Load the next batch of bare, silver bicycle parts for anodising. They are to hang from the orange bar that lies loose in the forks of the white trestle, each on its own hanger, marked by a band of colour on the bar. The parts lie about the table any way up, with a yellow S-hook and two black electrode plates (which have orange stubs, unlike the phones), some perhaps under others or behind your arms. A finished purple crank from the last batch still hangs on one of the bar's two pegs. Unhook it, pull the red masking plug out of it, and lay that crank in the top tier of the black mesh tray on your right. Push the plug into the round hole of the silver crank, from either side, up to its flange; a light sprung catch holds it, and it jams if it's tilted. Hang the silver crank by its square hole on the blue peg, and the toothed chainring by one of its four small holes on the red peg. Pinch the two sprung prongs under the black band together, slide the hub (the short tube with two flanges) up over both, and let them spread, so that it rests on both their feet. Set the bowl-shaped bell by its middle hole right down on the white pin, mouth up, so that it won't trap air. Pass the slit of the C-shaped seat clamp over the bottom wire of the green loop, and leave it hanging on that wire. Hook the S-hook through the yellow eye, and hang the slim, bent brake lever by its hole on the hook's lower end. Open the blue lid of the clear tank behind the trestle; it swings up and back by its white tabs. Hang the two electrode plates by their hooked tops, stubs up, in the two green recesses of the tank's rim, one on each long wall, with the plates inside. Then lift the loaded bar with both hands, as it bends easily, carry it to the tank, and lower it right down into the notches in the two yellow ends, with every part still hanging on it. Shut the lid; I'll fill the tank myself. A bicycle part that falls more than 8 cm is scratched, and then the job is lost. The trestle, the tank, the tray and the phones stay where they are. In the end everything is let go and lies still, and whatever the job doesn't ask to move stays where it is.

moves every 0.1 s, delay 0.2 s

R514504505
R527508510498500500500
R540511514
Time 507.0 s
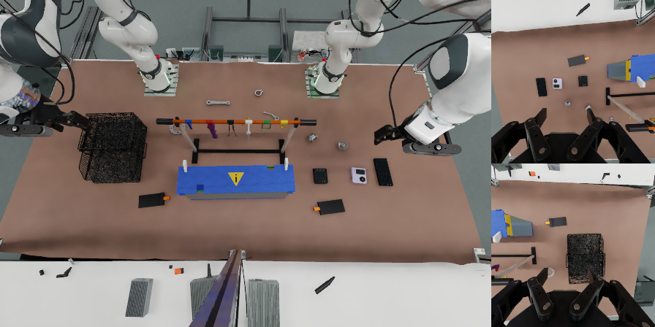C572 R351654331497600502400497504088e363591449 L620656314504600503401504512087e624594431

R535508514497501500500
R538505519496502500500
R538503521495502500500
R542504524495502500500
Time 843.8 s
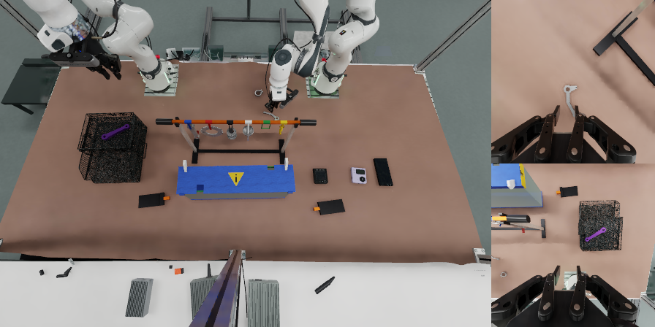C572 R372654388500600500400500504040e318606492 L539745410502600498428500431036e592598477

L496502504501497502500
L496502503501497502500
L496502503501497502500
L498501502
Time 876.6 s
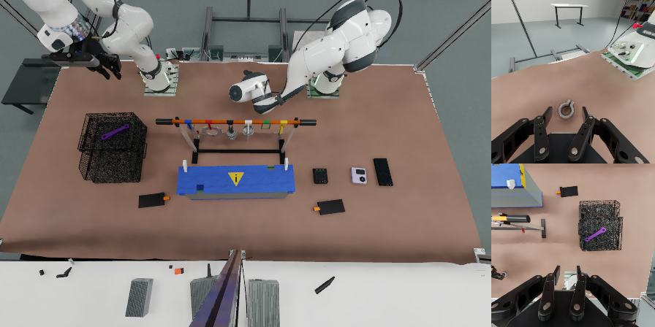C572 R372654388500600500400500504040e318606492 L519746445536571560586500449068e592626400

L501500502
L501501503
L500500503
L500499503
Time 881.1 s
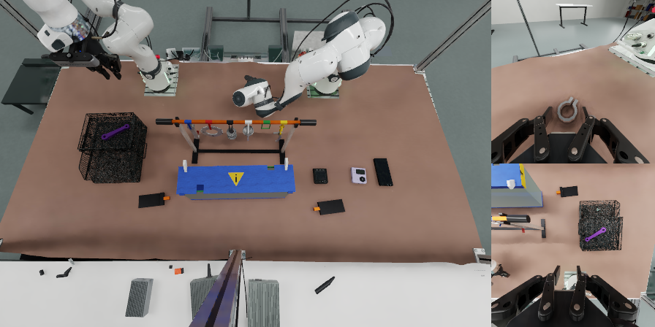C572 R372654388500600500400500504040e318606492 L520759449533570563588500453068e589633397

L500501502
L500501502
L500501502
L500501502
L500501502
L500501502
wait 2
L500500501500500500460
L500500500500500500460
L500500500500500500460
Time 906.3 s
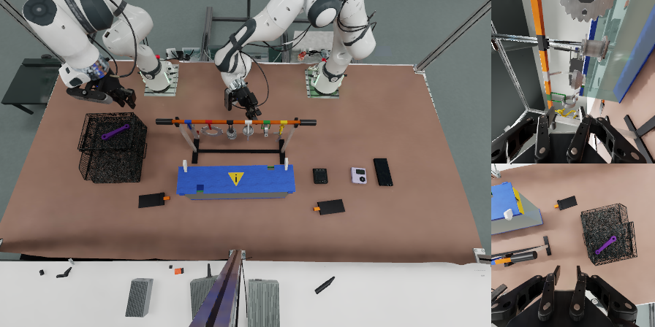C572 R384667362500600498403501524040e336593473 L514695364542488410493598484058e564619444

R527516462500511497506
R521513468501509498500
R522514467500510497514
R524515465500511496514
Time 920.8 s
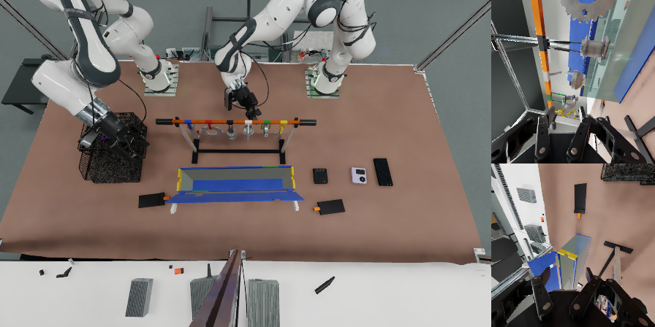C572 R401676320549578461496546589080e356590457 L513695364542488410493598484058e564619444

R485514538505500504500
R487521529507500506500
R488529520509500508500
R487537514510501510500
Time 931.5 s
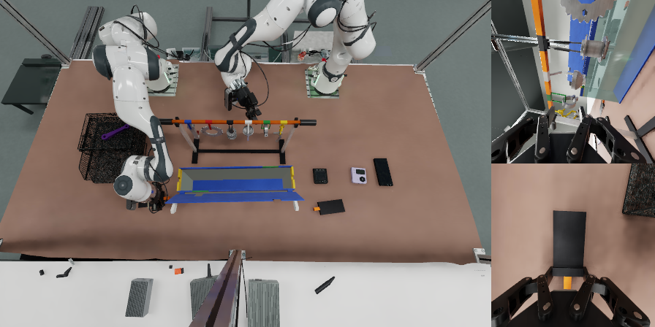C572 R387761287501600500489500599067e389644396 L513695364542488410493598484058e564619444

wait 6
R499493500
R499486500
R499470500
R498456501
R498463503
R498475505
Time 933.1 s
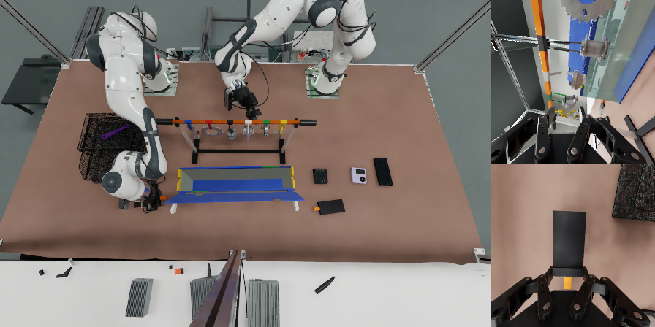C572 R388749286503600498491502600067e388637399 L513695364542488410493598484058e564619444

R497500500501500503490
R498500497
R499500496
R499500496
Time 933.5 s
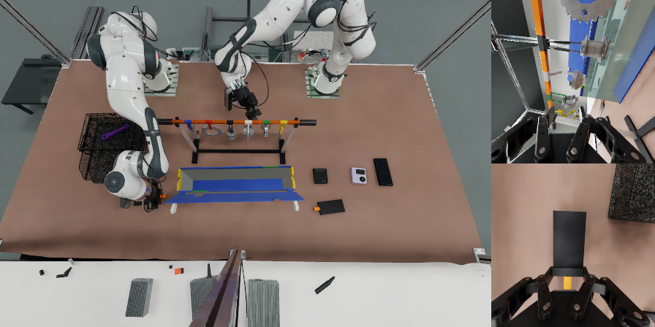C572 R387749288501600500490500600067e389637399 L513695364542488410493598484058e564619444

R500501496
R500501496
R501501496
R500502497
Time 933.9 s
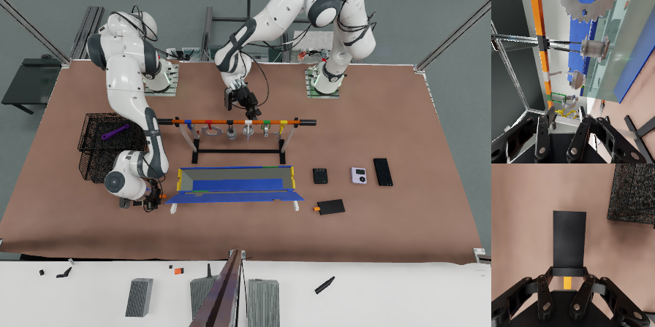C572 R387749288500600500490500600067e389637399 L513695364542488410493598484058e564619444

R500502497
R499502498
hold
hold
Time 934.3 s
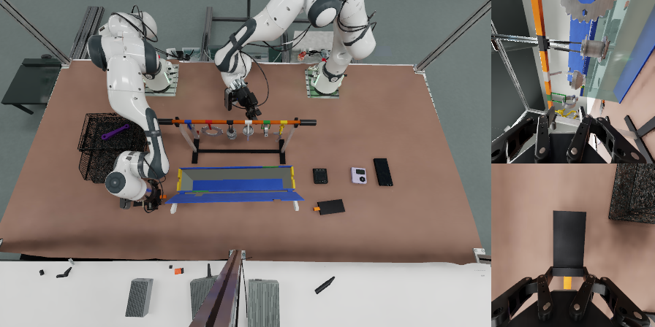C572 R387749287500600500490500600067e389638399 L513695364542488410493598484058e564619444

hold
hold
hold
hold
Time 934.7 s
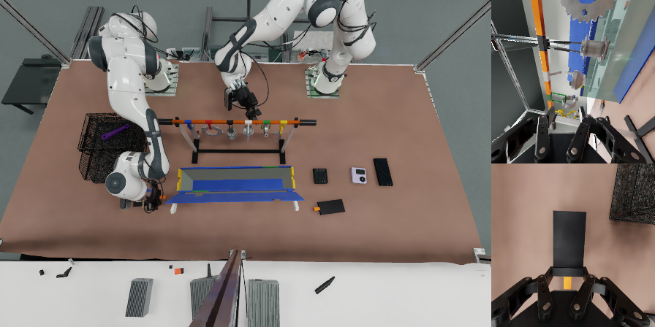C572 R387749287500600500490500600067e389638398 L513695364542488410493598484058e564619444

hold
R502499501
R502499501
R504485505 L499497504500502505500
R507471509 L498494508500503510500
R509457513 L497491512501505514500
R508459515 L498491512502505512500
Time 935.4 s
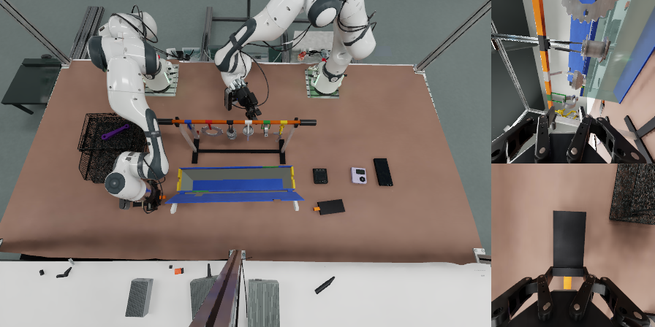C572 R387748286500600500490500600067e389637399 L513695364541489410490598483058e565618444

R507455519 L500490514502505513500
R506455523 L501490514502505514500
R506453526 L501491514502506515500
R505462525 L502494512502505512500
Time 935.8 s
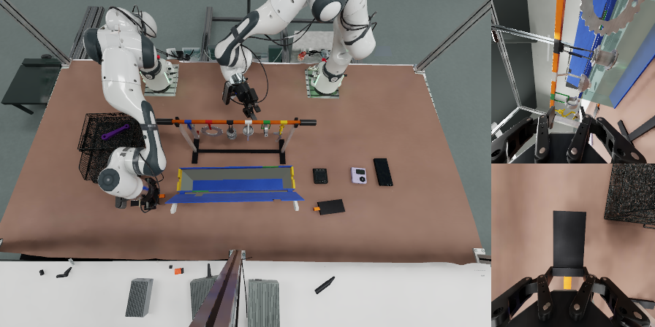C572 R390736287501600499490501599067e389632402 L511692367538494408477596484058e569614446

R506462527501501500490 L503494512502505513500
R507461528 L503494511502505514500
R508458530 L502493512503505516500
R507465527 L502494510503504512500
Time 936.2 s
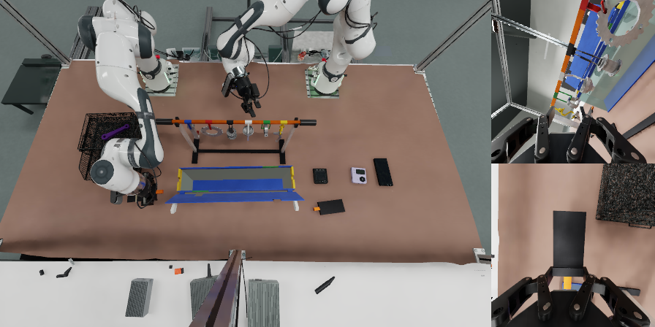C572 R392724290501600500490500600067e389624406 L511689370534500406463592487058e573609448

R508463528500501499490 L503493509503504513500
R509462529 L503493509503503514500
R510458530 L503493509503503516500
R508466527 L503494507503503513500
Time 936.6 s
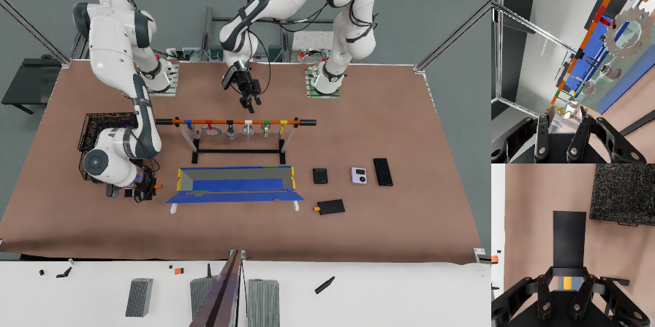C572 R395713294501600499491501600067e389618412 L510687373530506405451587490058e578605449

R510465529501501499490 L502493507503503513500
R512465531 L502494508503503514500
R514462533501501499490 L502493509504503516500
R512469529 L503494508503503513500
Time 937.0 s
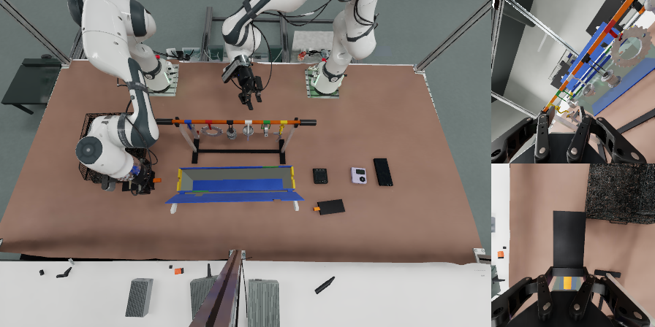C572 R398702299501600500492500600067e388612417 L510685375527512404440579493058e583601451

R514468531500501498490 L503493508503502513500
R514467532 L503493507504502514500
R516464534 L502493508504502516500
R513471530 L502494506503502513500
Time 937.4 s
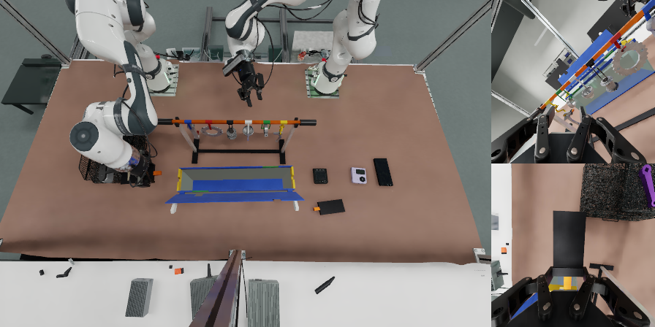C572 R402692304502600500493500600067e387607422 L509683377522518404429571497058e588598452

R515471532500500497490 L503493506503501513500
R516471534500500497490 L503493507504501514500
R519469537500500497490 L502493508504501516500
R516475533 L502493506504501513500
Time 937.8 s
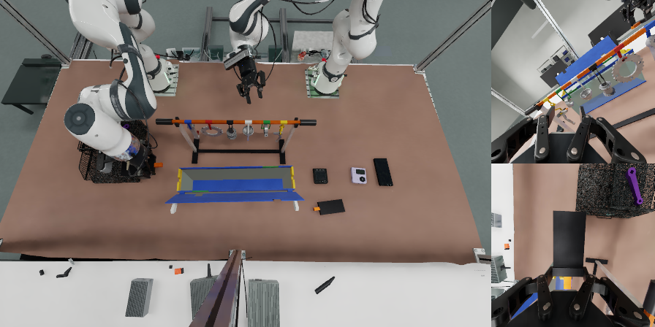C572 R406682309503600499493501600067e386603428 L509681379518524405420560500058e594595454

R519475535501500497490 L502492506504501513500
R520476537501500497490 L502492506504501514500
R523474539501500497490 L501492507504501515500
R519480534500500497490 L502494506503501512500
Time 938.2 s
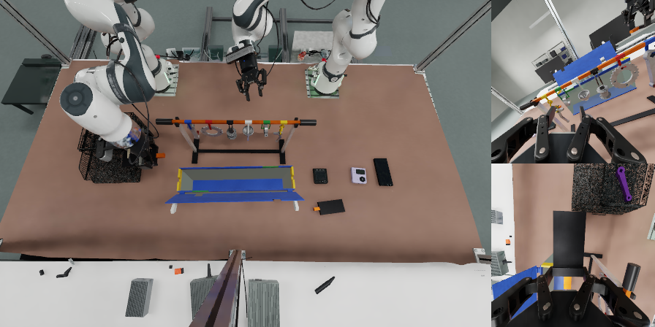C572 R412674316504600500494501600067e383599433 L508679380514531406413549503058e599593455

R522480537500500496490 L502493506504500513500
R523481539500500496490 L502494506504500514500
R527480543500500495490 L501493506505500515500
R523484538500499496490 L502493505504500512500
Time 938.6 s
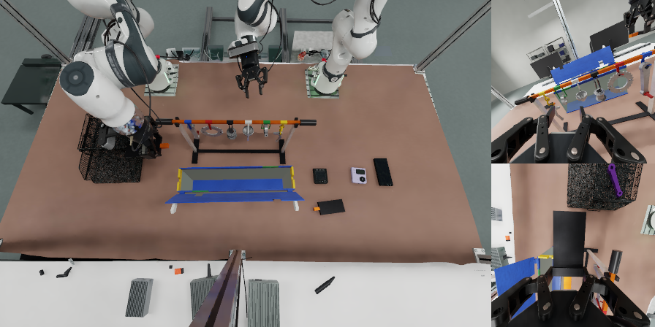C572 R418667323506600499495501600067e381596439 L508678382509536407407536505058e604592457

R524485541501499496490 L503492505504499512500
R525486543501499495490 L502492505504499513500
R529486546501500495490 L501493506505499515500
R524490539500499496490 L502494504504499512500
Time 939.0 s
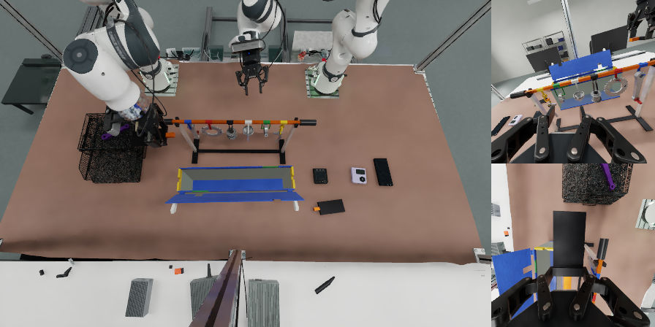C572 R425661331509600499496501600067e378594444 L507676384505542409403523506058e608590459

R525492542500499495490 L502493503505499512492
R526494544500499495490 L502493503505498513492
R530494547500500494490 L501493504506498515492
R525496539499499494490 L502494502505498512500
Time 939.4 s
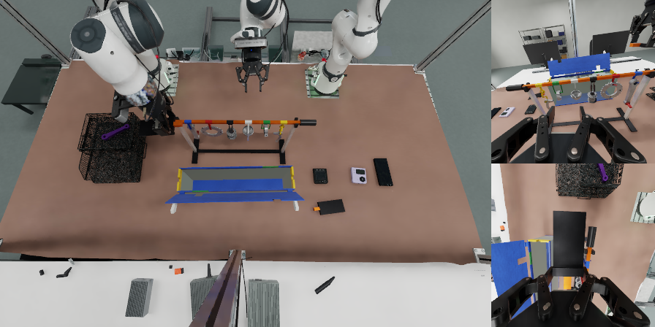C572 R433657339512599500497500600067e374592448 L507675385500547412401510505050e613589460

R526498540499499493490 L503494502505498512489
R527500541498500493490 L502494502505498512490
R531502545499500492490 L501494502506498514490
R526502539498500493490 L502494501505498511500
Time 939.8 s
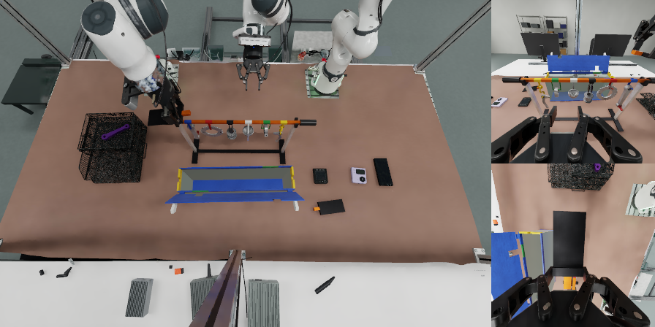C572 R440655348515599500498500600067e370590453 L506674387496552415400497504039e616589461

R526505541499499493490 L503494501505498511500
R526507542499500492490 L502494502506497512500
R529509546499500491490 L501494503507496514500
R525508540499500492490e479497522 L502494501505497511500
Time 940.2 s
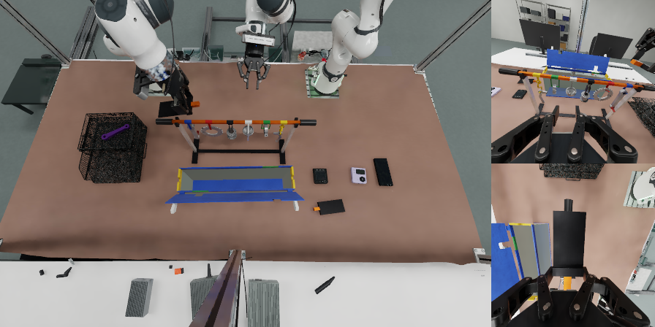C572 R448655357520598500499500600067e367589457 L505672388491556418401485501039e620589463

R525510543499500491490e478498523 L502494501506497511500
R526512544499500490490 L502495501506497511500
R527515546500501488490 L501495502507496513500
R521512540501501489490 L502495500505497510500
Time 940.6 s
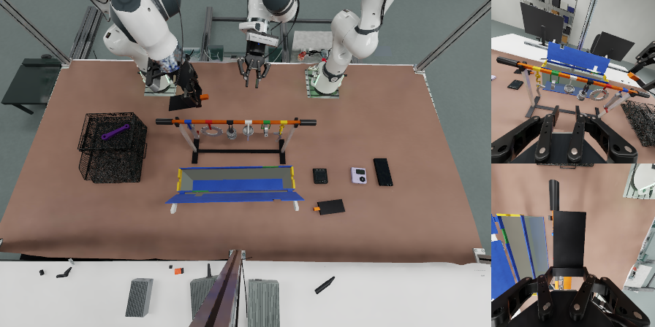C572 R456658366524597498499502600067e364589460 L505671389486561422404473496039e623588464

R519515541501501488490 L501495501506496510500
R519517543501501487490 L501495501507496511500
R522520547501501486490 L500495502508495512500
R518517542501501489490 L501496500506496510500
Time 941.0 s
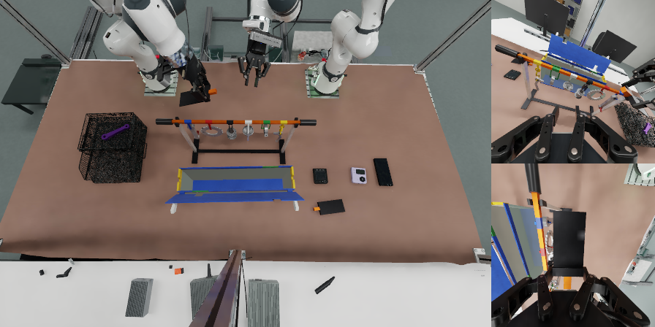C572 R463662375531595498500502600067e360589464 L504670390482565426407463490039e625588464

R517519544501501488490 L501496500506496510500
R517520544501501487490 L501496501507496511500
R517524547501501485490 L500496501508495512500
R512520541500501487490 L502496500506496509500
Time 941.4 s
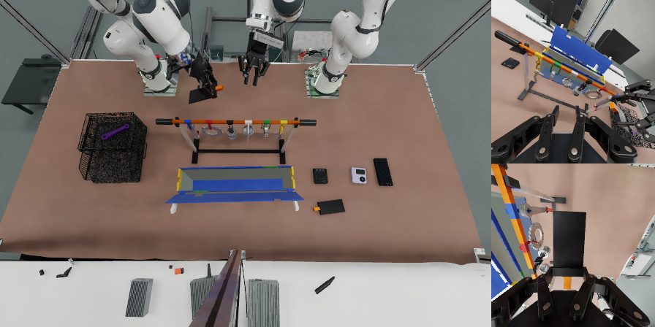C572 R469668383539592498501502600067e357589467 L503670391478568431413454483039e627588465

R508523541500501486490 L502496500507496509500
R506525541500500485490 L500496501508495509500
R505529544500500483490 L499496501509495511500
R501524537500499486490 L500497500507496508500
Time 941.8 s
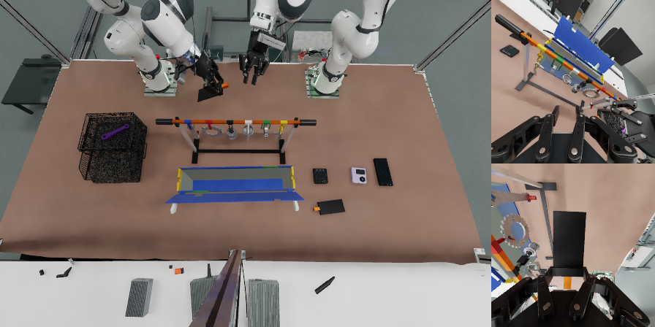C572 R474676392548588497503501600067e354589468 L502669392474572436419448475039e629589465

R497515527500499490490 L499497501509494511500
R494504517500499493490 L498497503512492513500
R495496511500499494490 L497497504515491515500
R495495509499499495490e486502507 L496497503516490516500
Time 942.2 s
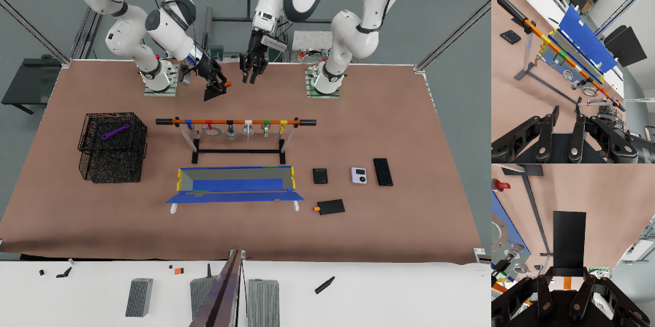C572 R476683399555584498503501600067e352589468 L500668392469575442427442464039e630589465

R496496510499499495490e487502507 L496497504517490515500
R496497510499499496490 L495498506517489515500
R495498508499500497490 L493499507518489514500
R495498506 L491499508519489514500
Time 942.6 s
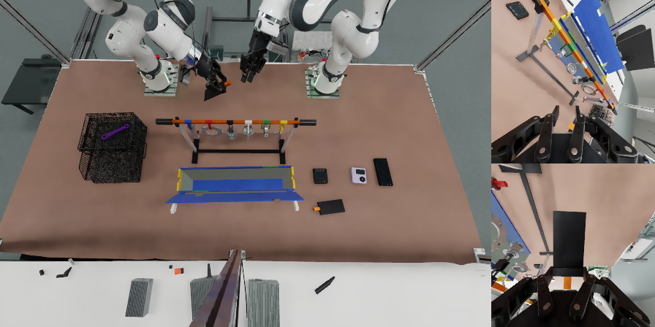C572 R476682400557582498503501600067e350589469 L498667393462579453441440446039e631589464

R497498503 L491500509520489513500
L490501508520489512500
L488502508520490511500
R501501497 L487503507520490510500
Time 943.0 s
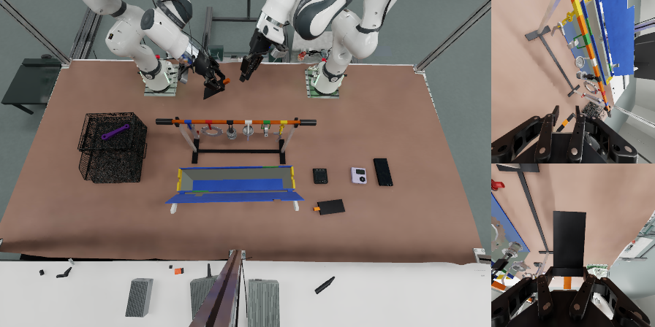C572 R474681402559581497503501600067e348590470 L496666395455582465458446427039e632589462

R501502497 L485504507520490509500
R501502497 L482505506520491508500
R501502497 L480505505520491508500
R502502497 L477505503521491507500
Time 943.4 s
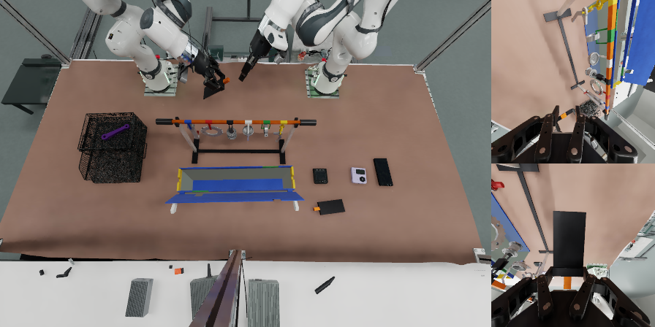C572 R474681402559581497503501600067e347590471 L494666398449583478474461412039e632589460

R502502498 L475506502519492505500
R502502498 L475507500517494503500
R502502498 L476508501515495502500e476500485
R502502498 L478507501514496501500
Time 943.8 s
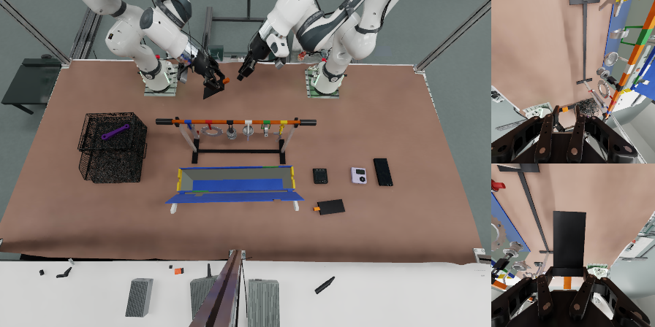C572 R474681402559581497503501600067e347590471 L491667400444582490488480403039e631589458

R502502498 L479507502513497501500
R502501498 L480506503514497501500
R502500498 L482505502511498500500
R502499498 L484504501506500499500
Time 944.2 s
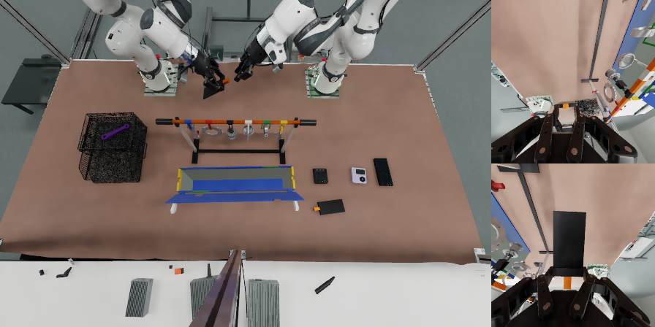C572 R474682402559581497503501600067e348590471 L488668400441581498496495400039e629588455

R502499499 L487504500502502498500
L488503500501503498500
L489503500500503498500
L489503500500503498500
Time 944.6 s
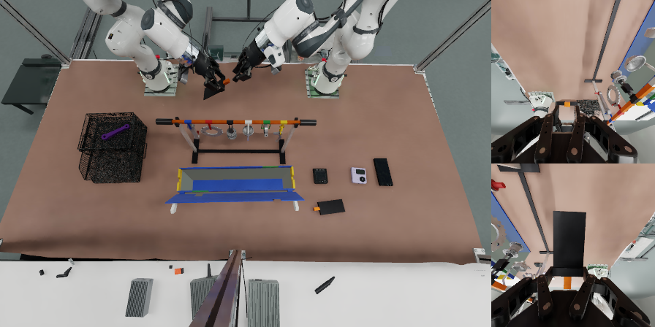C572 R475682401558581497503501600067e348590470 L487668401440580501498500400039e627589454

L490504499
L492504499
L496503498
hold
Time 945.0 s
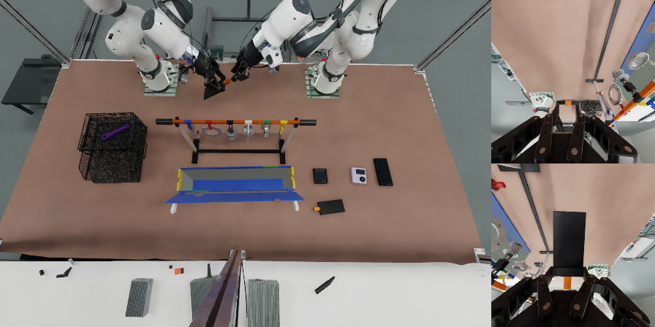C572 R475682401558581497503501600067e349590470 L484669401442581503496500400039e624589454

L502499500
L503498501
L503498502
L503498502
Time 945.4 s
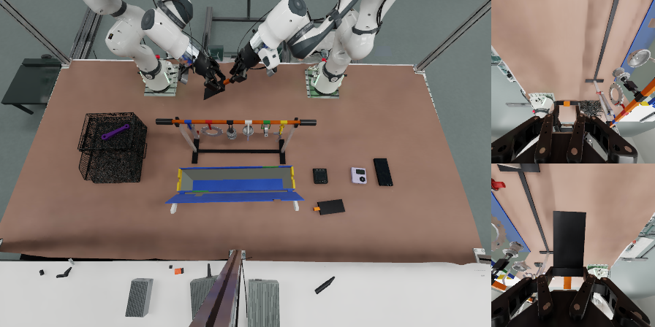C572 R475682401558581497503501600067e349590470 L483669400442581502495500400039e622589454

L503498502
L503498502
L503498502
L503498502
L498504503
L493509504
L490513504
L488516502
L489516498
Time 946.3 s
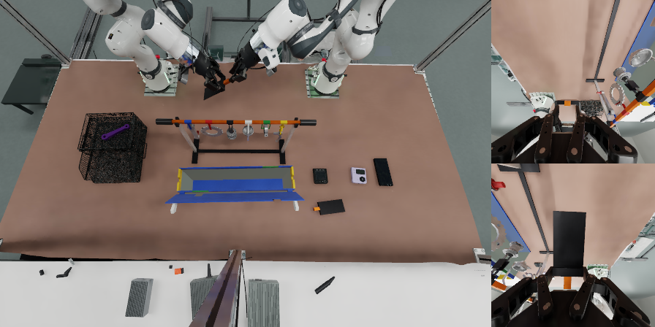C572 R475682401558581497503501600067e349590470 L483669402441581504495501400039e622589454

L489516495
L488516493
L487516493497498500500
L486516493497498500500
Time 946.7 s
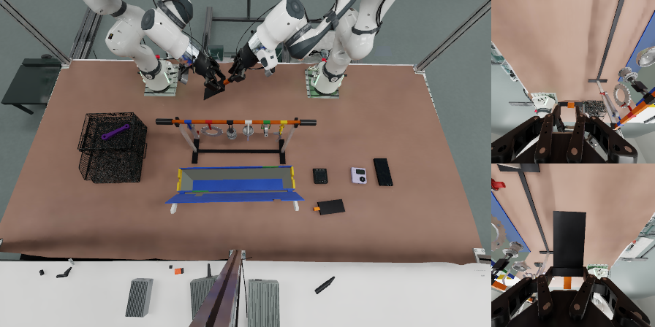C572 R475682401558581497503501600067e349590470 L482672403442581505494502400039e621589453

L486516493
L488514493
L489511493
L490508493
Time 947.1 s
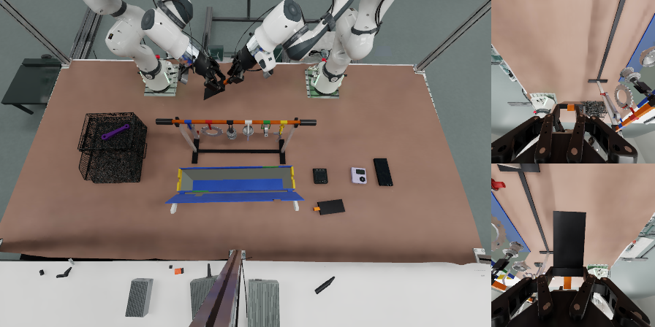C572 R475682401558581497503501600067e349590470 L480674403442581504495501400039e619589453

L491507493
L491506493
L491506493
L492506494
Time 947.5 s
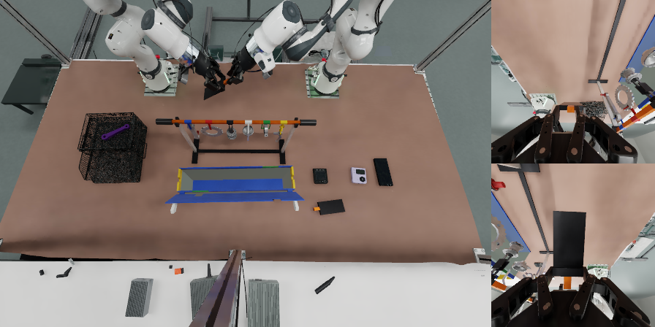C572 R475682401558581497503501600067e349590470 L480675403442581504495501400039e618589453

L493505495
L495502497
L498500499
hold
